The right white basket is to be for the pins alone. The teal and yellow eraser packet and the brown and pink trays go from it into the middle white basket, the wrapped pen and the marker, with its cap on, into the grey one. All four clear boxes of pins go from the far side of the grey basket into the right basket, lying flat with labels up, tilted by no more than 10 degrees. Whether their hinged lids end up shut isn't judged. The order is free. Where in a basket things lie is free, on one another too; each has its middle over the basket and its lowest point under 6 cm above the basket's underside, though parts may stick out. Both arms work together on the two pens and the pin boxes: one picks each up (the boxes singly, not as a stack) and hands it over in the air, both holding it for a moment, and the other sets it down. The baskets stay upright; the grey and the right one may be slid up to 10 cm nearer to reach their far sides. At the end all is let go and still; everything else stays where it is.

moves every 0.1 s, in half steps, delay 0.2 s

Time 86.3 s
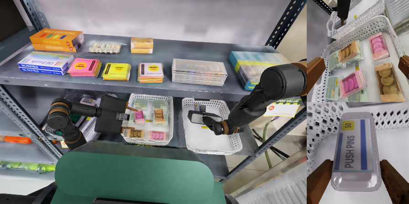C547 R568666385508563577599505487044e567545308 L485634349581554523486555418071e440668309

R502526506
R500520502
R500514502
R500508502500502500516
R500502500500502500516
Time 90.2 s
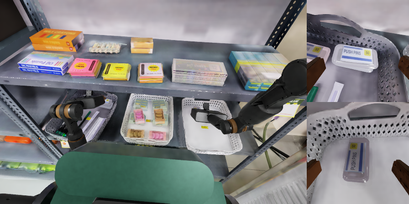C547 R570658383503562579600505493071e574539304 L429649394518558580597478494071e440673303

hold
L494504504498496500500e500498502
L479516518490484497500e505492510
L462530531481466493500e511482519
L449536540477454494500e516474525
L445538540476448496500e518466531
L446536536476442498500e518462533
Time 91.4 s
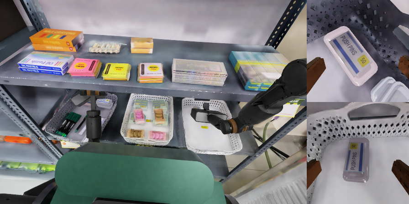C547 R570658383503562579600505493071e574539304 L408662407466577553570483569071e446660314

L497492508500486506500e509484507
L500496502e504494502
hold
hold
hold
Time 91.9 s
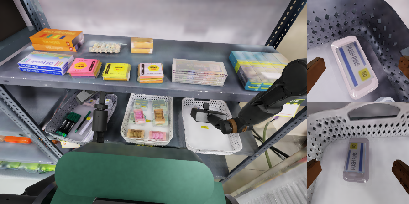C547 R570658383503562579600505493071e574539304 L407660409456576548561487578071e449655317

hold
L502512498498496496500
L504522498493492490500
L504524498493490490500
L502522500495492492500
L500526500498496494500
L500524500498496496500
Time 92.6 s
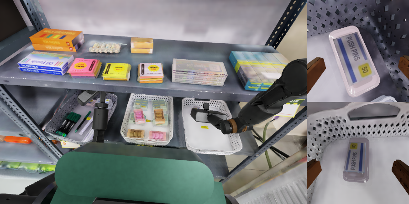C547 R570658383503562579600505493071e574539304 L408665409458581542556486582071e448654318

L500522498
L498518500500498498500
L498514500
L500508500
L500504500500500500460
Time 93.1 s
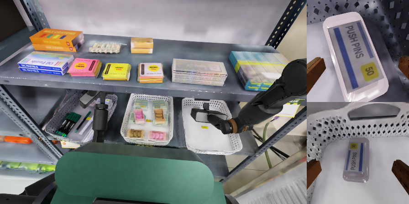C547 R570658383503562579600505493071e574539304 L408670409459582540554486583071e448655317

L500502500500500500460
L500500500500500500468
L500500500500500500480
L500500500500500500484
L500500500500500500484
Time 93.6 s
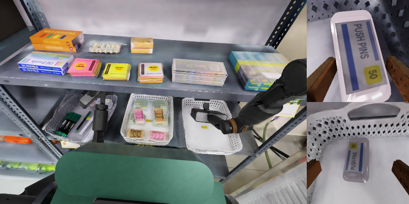C547 R570658383503562579600505493071e574539304 L408671409459582540554486583046e448655317

L500500500500500500484
L500488498
L502476498502502502490
L500462500506506506490
L496454500509508507490
L494456500513510509490
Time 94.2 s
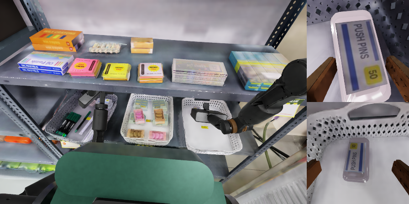C547 R570658383503562579600505493071e574539304 L407667409459581542555485582046e448655317

L492458503515514513490
L496480500509508507490
hold
hold
hold
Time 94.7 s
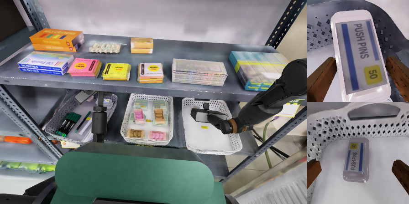C547 R570658383503562579600505493071e574539304 L406659409457574552563483576046e449657314

hold
L500500498500502500490e498504498
L500496494502512500490e490514495
L501492490504524502490e481526489
L509486485506536504490e473538484
L525478480509546507490e466544478
L542472473513556511490e464550471
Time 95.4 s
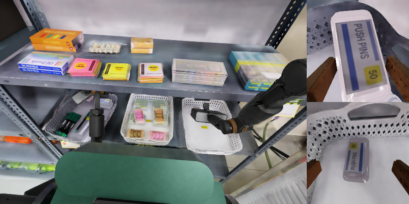C547 R570658383503562579600505493071e574539304 L408656407467572561575481563046e446662311

L562468465517564515490e463552465
L575464454520566521490e463550461
L582470446518564523490e465544462
L580476444518558521490e471536466
L565484451513546517490e478528472
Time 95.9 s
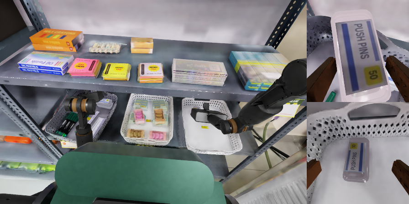C547 R570658383503562579600505493071e574539304 L426647397501558582599490506046e437673304

L540492467507526512490e487516483
L513498487504508504490e493508492
L504500498
hold
hold
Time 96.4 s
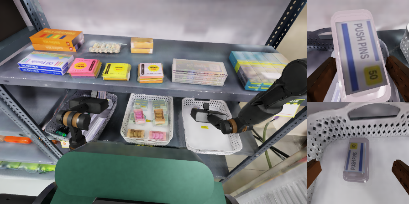C547 R570658383503562579600505493071e574539304 L435645390514553584599499484046e433678300

hold
L510500497500506502490e500498504
L534496496499518508490e501496508
L565492489501534516490e503490514
L593488481504548522490e503488516
L608488470506560528490e504486522
L621486457510570533490e504482526
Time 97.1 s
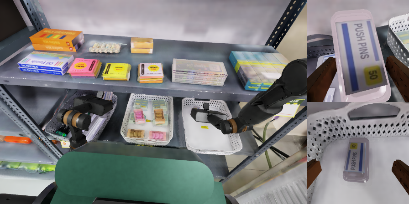C547 R570658383503562579600505493071e574539304 L452644387532555577588512455046e434676303

L622490443513574537490e504480526
L617492431515578539490e506478528
L607496422517580539490e506476528
L594498417521578537490e506478526
L574502418520572533490e506480522
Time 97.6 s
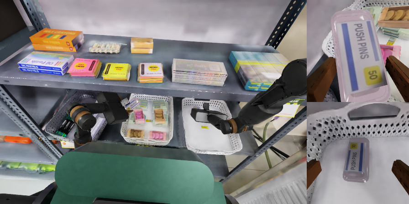C547 R570658383503562579600505493071e574539304 L481642371557563553533542415046e434671308

L557506424518566529490e505482520
L541506435516554523490e503484516
L527504452513540517490e503488512
L514502473507524510490e501492508
L503500492502508504490e500498502
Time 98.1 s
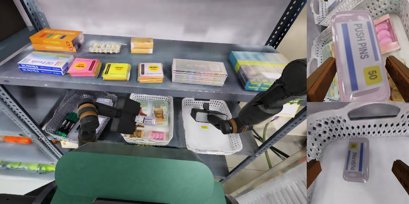C547 R570658383503562579600505493071e574539304 L495644352563572529472556422046e436667313

hold
hold
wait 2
R492496501502494498500e500500500
R468486500505478490500e489498493
R436476499510460477500e475496484
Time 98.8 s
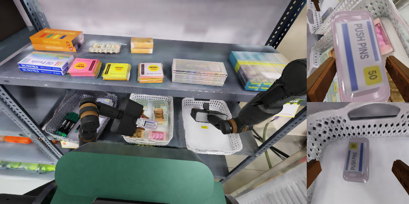C547 R569657383502561579600505494071e572538303 L496644351563573527468556424046e436666314

R407468493516446469500e462494479
R384464480519434464500e456494471
R371466465523426460500e449494466
R368474448525422456500e445496462
R369482431525420458500e447498460
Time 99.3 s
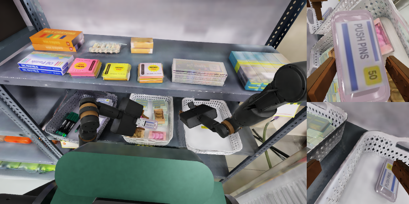C547 R542649379473552581584472546071e564537297 L496644351563573527468556424046e436666314

R382492420525424462500e449502462
R404502417524432466500e453504465
R424508423518442473500e462504469
R447508438512456479500e472502476
R473504462507476487500e485500485
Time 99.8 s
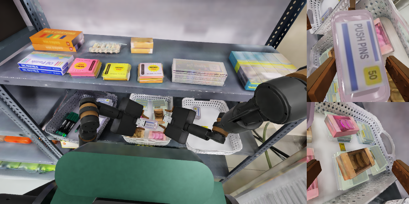C547 R512648358440551562524437574071e552537289 L496644351563573527468556424046e436666314

R491500489504492496500e494500494
hold
hold
hold
hold
